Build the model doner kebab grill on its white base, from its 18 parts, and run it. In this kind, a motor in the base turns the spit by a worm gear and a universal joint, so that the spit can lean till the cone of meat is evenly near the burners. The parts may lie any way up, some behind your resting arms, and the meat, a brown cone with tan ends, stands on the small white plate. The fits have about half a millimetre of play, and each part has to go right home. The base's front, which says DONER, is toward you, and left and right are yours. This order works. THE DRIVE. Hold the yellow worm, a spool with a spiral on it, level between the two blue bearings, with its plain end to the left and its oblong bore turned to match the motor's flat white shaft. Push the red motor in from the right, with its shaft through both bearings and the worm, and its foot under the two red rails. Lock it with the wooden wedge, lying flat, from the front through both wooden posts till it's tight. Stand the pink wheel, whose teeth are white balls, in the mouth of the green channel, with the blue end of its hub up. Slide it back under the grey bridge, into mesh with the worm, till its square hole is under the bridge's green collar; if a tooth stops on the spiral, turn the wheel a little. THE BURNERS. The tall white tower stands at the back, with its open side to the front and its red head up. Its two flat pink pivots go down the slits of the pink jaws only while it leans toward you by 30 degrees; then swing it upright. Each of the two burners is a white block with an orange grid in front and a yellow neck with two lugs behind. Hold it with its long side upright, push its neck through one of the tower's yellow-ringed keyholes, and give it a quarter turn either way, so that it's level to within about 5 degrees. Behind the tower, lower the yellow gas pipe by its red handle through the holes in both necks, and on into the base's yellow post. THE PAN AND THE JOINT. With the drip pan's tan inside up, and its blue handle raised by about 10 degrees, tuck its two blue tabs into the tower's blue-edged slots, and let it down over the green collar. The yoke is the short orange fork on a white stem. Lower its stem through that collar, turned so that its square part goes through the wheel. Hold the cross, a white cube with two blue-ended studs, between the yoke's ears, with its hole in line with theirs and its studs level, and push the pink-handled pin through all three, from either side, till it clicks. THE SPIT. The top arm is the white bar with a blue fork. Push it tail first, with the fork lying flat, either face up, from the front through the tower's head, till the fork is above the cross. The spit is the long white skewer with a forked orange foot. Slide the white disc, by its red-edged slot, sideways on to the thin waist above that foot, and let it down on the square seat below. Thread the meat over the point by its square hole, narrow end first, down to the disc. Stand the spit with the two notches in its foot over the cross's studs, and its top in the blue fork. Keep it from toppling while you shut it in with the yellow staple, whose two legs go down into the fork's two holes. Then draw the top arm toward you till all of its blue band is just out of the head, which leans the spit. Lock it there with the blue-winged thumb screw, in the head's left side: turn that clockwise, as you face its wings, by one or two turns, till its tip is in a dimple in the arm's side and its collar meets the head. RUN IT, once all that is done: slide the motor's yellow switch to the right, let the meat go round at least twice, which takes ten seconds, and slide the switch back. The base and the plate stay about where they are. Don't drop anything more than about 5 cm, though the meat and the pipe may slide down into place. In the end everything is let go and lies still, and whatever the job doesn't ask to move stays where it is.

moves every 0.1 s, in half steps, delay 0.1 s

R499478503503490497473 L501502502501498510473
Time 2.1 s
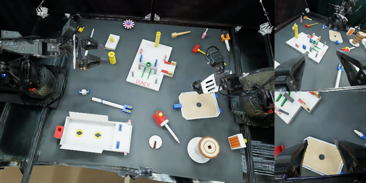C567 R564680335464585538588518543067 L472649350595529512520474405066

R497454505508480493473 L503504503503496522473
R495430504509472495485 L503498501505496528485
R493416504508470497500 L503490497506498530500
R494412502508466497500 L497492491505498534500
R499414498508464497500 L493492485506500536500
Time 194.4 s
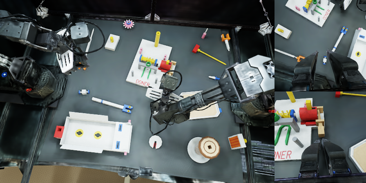C567 R535694342526550582595502468003 L457648340551585513525500403019

R502496512
R501496510
R504496511
R503496509
R502496512
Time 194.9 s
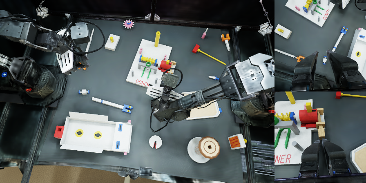C567 R536694344526550582595503468003 L457648340551585513525500403019

R504498511
R502496512
R501496510
R501496510
R502496512
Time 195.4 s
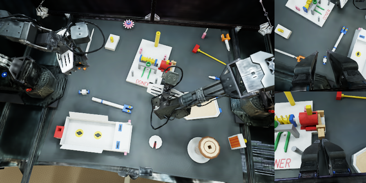C567 R536694346526550582595503468003 L457648340551585513525500403019

R500496506
R499496504
R501498504
R502496506
R501498504
R501496504
R501498504
R501498504
R501498504
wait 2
R501500504
hold
R493484479498498501500 L509496509506506504526
R485464456 L518490517511514509526
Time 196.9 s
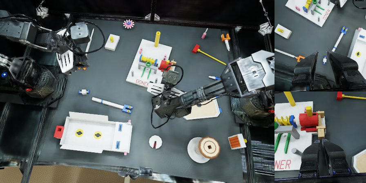C567 R536693347526551582595503469003 L457649340550585513524501403025

R482462447 L521486518511514509515
R492460450485492494500 L529480524514518510500
R506456460473484488500 L537478530519522513500
R516450472466480488500 L542476539520526516500
R521452476464478487500 L546476542520530516500
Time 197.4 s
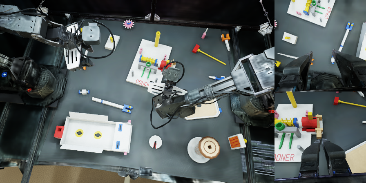C567 R537683342526556579596494472003 L462647344543589516507515401045

R523456480465476489500 L547476547518530517500
R525462481465472489500 L547478547516530518500
R527466480465470491500 L546482550516532518500
R527466480466468492500 L546484554514532516500
R527466480468466494500 L546486556512532517500
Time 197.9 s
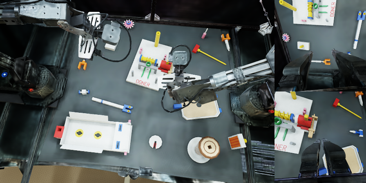C567 R544672341519573566598480494003 L472646354532593520477528407045

R527468478469464496500 L545488559510532518500
R527470478472464497500 L542490564510534516500
R526472477473462501500 L542494564508534516500
R525476475475460502500 L541496566508536516500
R525476473476458504500 L539498567505536515500
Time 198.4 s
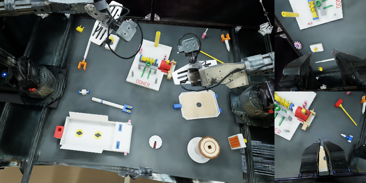C567 R552663340505585553595479524003 L481647368522596520446528421045

R523478473479458505500 L534500571504536513500
R521478474481458506500 L533502573503536514500
R521482474485456507500 L531504574503536514500
R520482472486456509500 L527506575500536513500
R507494477490470508500 L517500551500522506500
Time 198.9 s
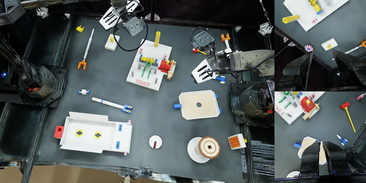C567 R560656338487590541583487555003 L488652384512598517420520443045

R504494475492470507500 L513500552497522505500
R508492472494464508500 L517502558497530505500
R502494476494472506500 L512500549497522503500
R502496476496472508500 L508502554497522503500
R505496477497466509500 L510508560497528505500
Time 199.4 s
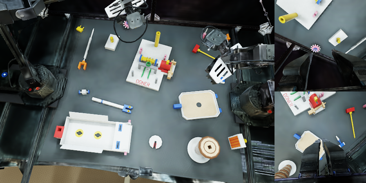C567 R565652336473590533570494571003 L491657395507599513409511460045

R500496475497470509500 L506504551499522503500
R501496477499472509500 L504504556497522503500
R502496474499470511500 L505508559495530504500
R497496478499474509500 L502504550496524501500
R495498479500476506500 L497506554496522499500
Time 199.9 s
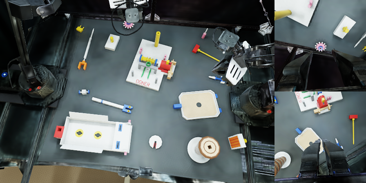C567 R569649334459587528554498584003 L492664407502600508402503482045

R495498479501476508500 L498512558494528500500
R492500477500478506500 L496506552496522499500
R488504483499486503500 L492506551497520499500
R482508485497492499500 L493504542496522499500
R482508485497494499500 L493502542495520497500
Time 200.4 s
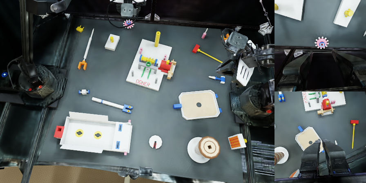C567 R571647332452584525545498590003 L491671419499600503400499501045

R482508485497494499500 L496492531497514497500
R482508485495494497500 L498492520501508496500
R483506487496496499500 L503490509502504493500
R489502491 L503494508503502495500
R492498494 L498494507501502496500
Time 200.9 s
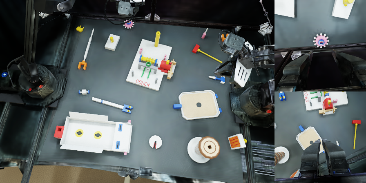C567 R570648331452585524543499590003 L490676424498600501401498510045

R494496496 L496496506
R497496499 L495494504
R497496499 L494494502
R498496501 L494492502499502496500
L497492503
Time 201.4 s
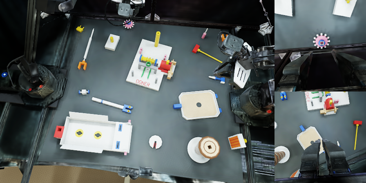C567 R569649331452585523542499591003 L490679425499600501401499512045

L496488501
L498482501
L497480499
L497478499
L497480499
L496480499
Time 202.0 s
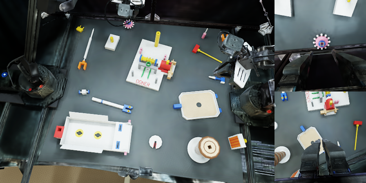C567 R569648331452585523542500591003 L490680425499600500401499512045

L498480501
L500484500
L500488500
L500494500
L500494500
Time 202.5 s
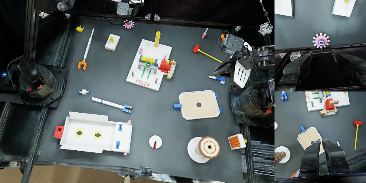C567 R569648331452585523542500591003 L490678425500600500401500512045

hold
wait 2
L500522500
L500540500502500499500
L500548500
L501534502
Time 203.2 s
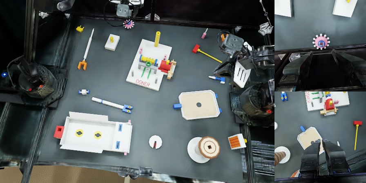C567 R569648331452585523543500591003 L489681425501600501401501512045

L500534500
L500538500
L500540500
L500540500
L498538501
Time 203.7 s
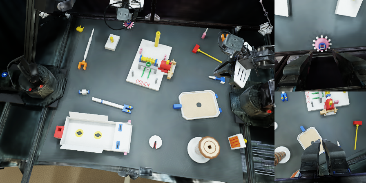C567 R569648331452584523543500590003 L490685425502600502401502512045

L497536499
L496538499
L497538499
L497534499
L497526499
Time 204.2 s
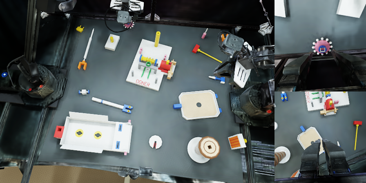C567 R569648331452584523543500590003 L490689425502600502401502512045

L498520501
L497518499
L497518499
L498520501
L497516499
L500510500
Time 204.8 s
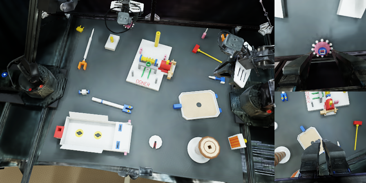C567 R569648331452584523543500590003 L489691425501600501401501512045

L500504500
L500502500
hold
hold
L500498500502500499460
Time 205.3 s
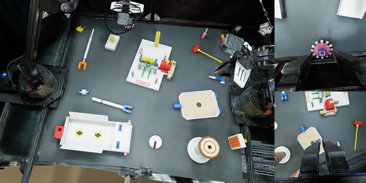C567 R569648331452584523543500591003 L489692425500600501401500512045

L500500500500500500460
L500498500500500500469
L502498499500500500480
L500498500500500500480
L500498500500500500480
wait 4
L513454489503502497490
L527410480506502494490
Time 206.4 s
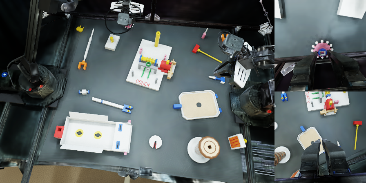C567 R569648331452584523543500591003 L489692425500600501401500512021

L539412458506504492490
L548434435506506492490
L545462428503508495490
L537472422501508496490
L532474420501506496490
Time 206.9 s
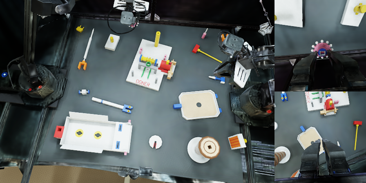C567 R569648331452584523543500591003 L496680415503600503401502515021

L528474427501506496490
L530474420501508496490
L528476419501508496490
L526474420503508495490
L523476416503506495490
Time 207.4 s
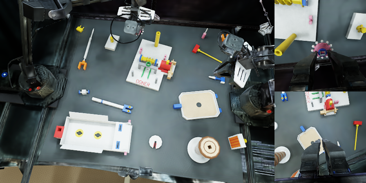C567 R569648331452584523543500591003 L501675399504600503402504520021

L520478415501506496490
L519478418501508496490
L515482419501508496490
L512482416501508496490
L510482417501508496490
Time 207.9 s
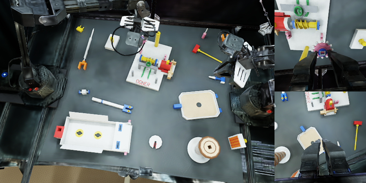C567 R569648331452584523543500591003 L505672382507600503403506525021

L509488413499508496490
L509494413499506498490
L506498411499506498490
L505512414498506501490
L506524416499506503490
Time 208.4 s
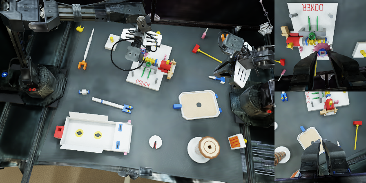C567 R569648331452584523543500591003 L507670365508600502405507529021

L506532424499504504490
L504544429498504507490
L502554438497504509490
L500554449497502509490
L499546458499500509490
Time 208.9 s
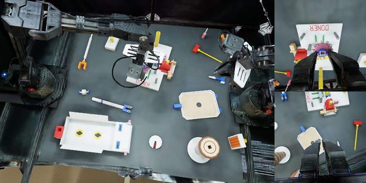C567 R569648331452584523543500591003 L508676350504600501405504532021

L497542473500502506490
L499542484
L500540494
L499534496
L498530494
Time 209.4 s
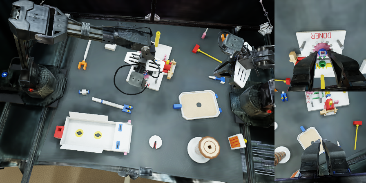C567 R569648331452584523543500591003 L509682347502600501405502532021

L498530494
L498532494
L499528496499500504490
L496524495
L496518495
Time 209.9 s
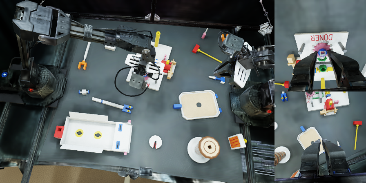C567 R569648331452584523543500591003 L509686346501600500405501532021

L499510496
L500510494
L499510496
L501508496
L501504496
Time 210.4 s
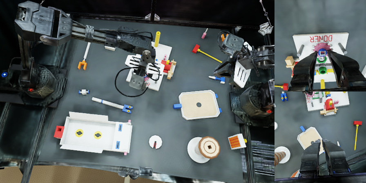C567 R569648331452584523543500591003 L508687346500600500405500532021

hold
hold
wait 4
L501502504
L503504508
L504504511
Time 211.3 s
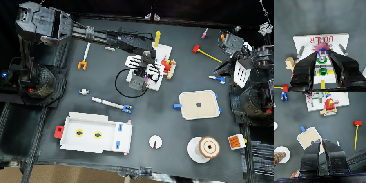C567 R569648331452584523543500591003 L509688346500600500405500532021

L505504515
L504502513
L504498511
L504498513
L504496513
L508496512
L506498511
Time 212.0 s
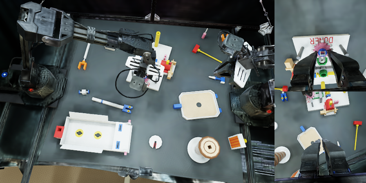C567 R569648331452584523543500591003 L509689346499600500405499532021

L504496513
L503498508
L501498504
hold
hold
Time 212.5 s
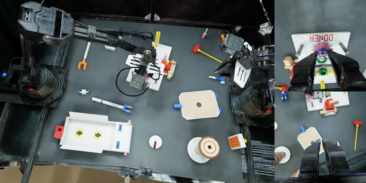C567 R569648331452584523543500591003 L509689348500600500405500532021

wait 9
L502498506
L504500511
L504500513
L504502520
L504504524
L504506524
L508504523
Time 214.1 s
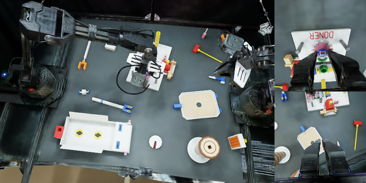C567 R569648331452584523543500591003 L510688350500600500406500533021

L507504521
L504504513
L503504508
L501502504
hold
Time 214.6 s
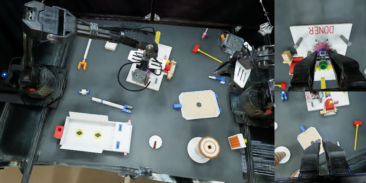C567 R569648331452584523543500591003 L511688353500600500405500532021

L501502502
hold
hold
hold
hold
L501502502502498499514
L501500502502500499510
L498500501500500500508
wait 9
L500484500501500497500
L502470499
L504464501501500496500
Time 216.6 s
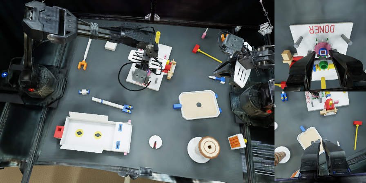C567 R569648331452584523543500591003 L511688353500600500405500532030

L507462502
L509464501
L508466499
L502482487499500496500
L496494474499500498500
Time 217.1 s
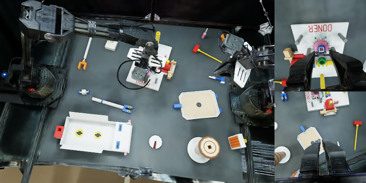C567 R569648331452584523543500591003 L510685353500600500405500532030

L493502466
L491504461
L492504463
L492502469
L494502477
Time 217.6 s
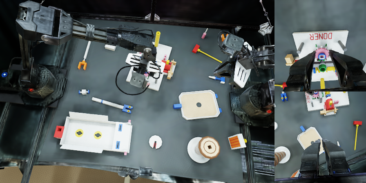C567 R569648331452584523543500591003 L509687347500600500405500532030

L495498479
L495500479
L495496479
L495498479
L496496482
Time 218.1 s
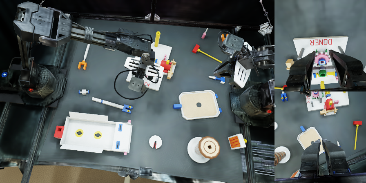C567 R569648331452584523543500591003 L508688344500600500405500532030

L498494488
L500492494
L501494496
L501494496
L500494494
L499496496
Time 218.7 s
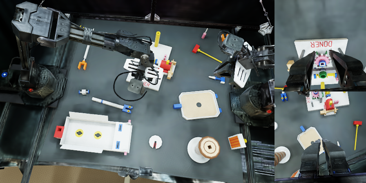C567 R569648331452584523543500591003 L507688342500600500405500532030

hold
hold
hold
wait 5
L500508500501500502476
L502514499501500502476
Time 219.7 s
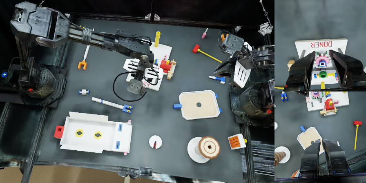C567 R569648331452584523543500591003 L507687342501600500405501532025

L500518500501500502488
L499524498
L497526499
L498522501
L499520504
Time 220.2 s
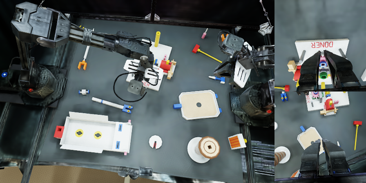C567 R569648331452584523543500591003 L508688342502600501405501532005

L501522508
L501520510
L501518508
L503512508
L501512508
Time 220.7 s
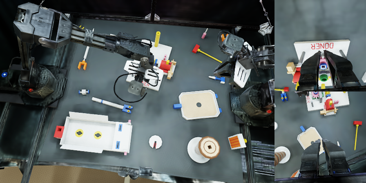C567 R569648331452584523543500591003 L508690342501600501405501532005

L501510508
L501512508
L501510508
L503508508
L503502503
L505500503
hold
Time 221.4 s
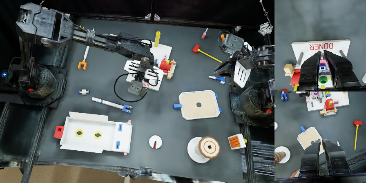C567 R569648331452584523543500591003 L507692343500600501405499532005

hold
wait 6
L501500502
L501498508
L501502510
L502502512
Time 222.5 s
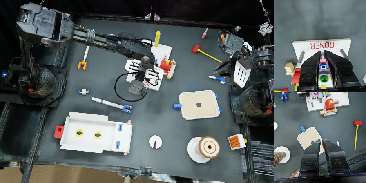C567 R569648331452584523543500591003 L508691344500600501405500533005

L501502510
L502502512
L502500512
L502500512
L502502512
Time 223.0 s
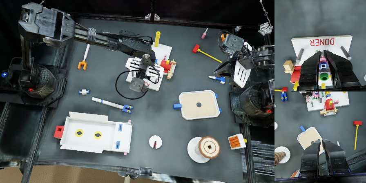C567 R569648331452584523543500591003 L509691346500600501405500533005

L504500511
L502500512
L502500512
L503500514
L502502512
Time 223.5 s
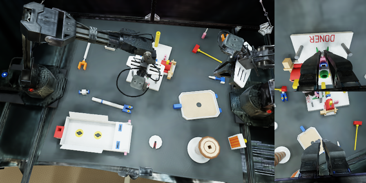C567 R569648331452584523543500591003 L510691348500600501405500533005

L503500514
L504500511
L504500511
L502502512
L502502512
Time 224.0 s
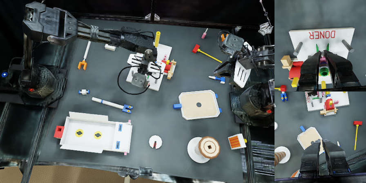C567 R569648331452584523543500591003 L511691351500600501405500533005

L503498514
L503500516
L503500520
L503500516
L501500516
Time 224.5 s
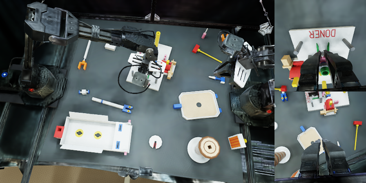C567 R569648331452584523543500591003 L511691351500600500406500534005

L499500517
L502500518
L502500518
L500498519
L500500500500500500500
L500500500
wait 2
L489470479501496497540
L474438454503494497540
L465436427501486497540
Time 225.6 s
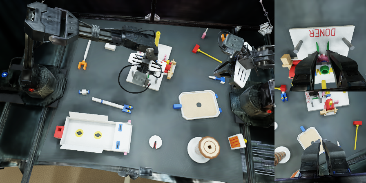C567 R569648331452584523543500591003 L511689351500600501405500531028

L458452406500480500529
L460472406499480503516
L459478408499478503506
L456482412498476501500
L457484415498478501500
